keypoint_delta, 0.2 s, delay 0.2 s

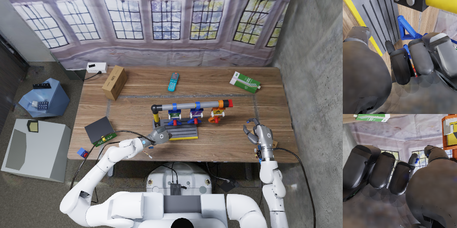R 378 1104 462, -50 53 68, -64 30 -71, 16, tips -49 -148 236, -46 -170 235, -21 -141 139, -5 -146 136, 10 -155 126. L -70 1238 442, -1 86 51, 83 -27 48, 32, tips -47 142 228, -47 183 227, -19 148 133, 3 148 132, 18 157 122. Camera 1387, -2 90 43, 100 2 0

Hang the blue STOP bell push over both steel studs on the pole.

R500500500503499503497501497t500499500i500501500 L456518504487501503482500491t499499500i500501500
